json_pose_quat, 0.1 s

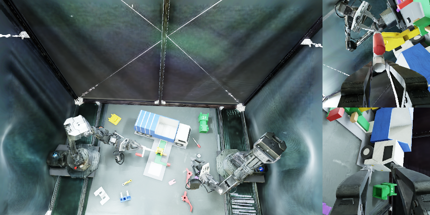R -6 -191 160, 68 57 -46, 52 7 85, 29. L 65 97 151, -24 -97 2, 47 -13 -87, 20. Camera -218 11 1257, 44 -2 -90, 3 -100 3
{"right": {"position": [-0.006, -0.191, 0.160], "rotation": [0.150, 0.466, 0.715, 0.499], "gripper": 0.029}, "left": {"position": [0.065, 0.097, 0.151], "rotation": [0.093, 0.258, 0.652, -0.707], "gripper": 0.020}}

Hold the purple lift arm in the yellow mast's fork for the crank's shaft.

{"right": {"position": [-0.005, -0.191, 0.160], "rotation": [0.149, 0.465, 0.716, 0.499]}, "left": {"position": [0.066, 0.098, 0.142], "rotation": [0.074, 0.247, 0.659, -0.707], "gripper": 0.000}}
